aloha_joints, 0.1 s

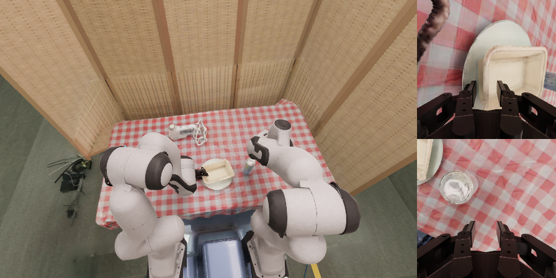R joints -25 -18 21 -156 10 139 -92, 384 -288 178, 0 0 -100, 57 -82 0, 32. L joints 16 13 -36 -153 -111 155 25, 365 53 51, 21 -61 -76, 25 -72 65, 30. Camera -144 36 1212, 55 -2 -83, -4 -100 -1
[0.278, 0.222, -0.623, -2.676, -1.936, 2.697, 0.445, 0.35, -0.437, -0.314, 0.361, -2.731, 0.167, 2.428, -1.612, 0.37]

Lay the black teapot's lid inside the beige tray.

[0.294, 0.170, -0.630, -2.707, -1.895, 2.673, 0.394, 0.35, -0.437, -0.314, 0.361, -2.731, 0.167, 2.428, -1.612, 0.38]
